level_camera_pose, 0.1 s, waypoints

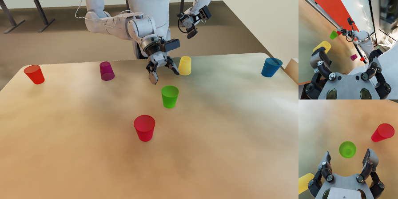R 62 420 540, 43 58 -70, -85 0 -52, 105. L 184 356 915, -31 -14 -94, -58 -76 31, 119. Camera 552, -2 70 71, 100 3 0
R515605385543558430415500448105 L546589479469486406442424531119

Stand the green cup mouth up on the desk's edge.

R516606384543558431415500448098 L546589479469487406443424530120
